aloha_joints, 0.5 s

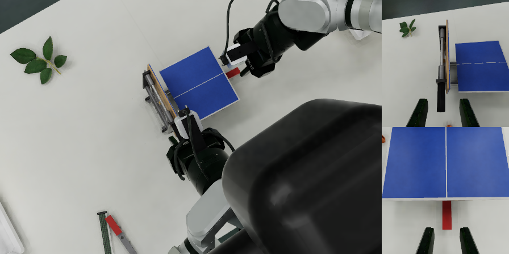R joints -54 -56 67 -69 68 -41 7, 357 -201 76, 5 52 -85, 99 -10 0, 30. L joints -25 16 -63 -119 -34 91 30, 271 16 185, 71 0 -70, -11 -99 -10, 40. Camera 156 80 1167, 13 -9 -99, -56 -83 0
[-0.440, 0.285, -1.107, -2.074, -0.587, 1.592, 0.531, 0.46, -0.947, -0.985, 1.168, -1.211, 1.193, -0.710, 0.125, 0.35]

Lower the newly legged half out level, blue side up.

[-0.456, 0.286, -1.082, -2.021, -0.564, 1.548, 0.516, 0.47, -0.947, -0.985, 1.168, -1.211, 1.193, -0.710, 0.125, 0.35]
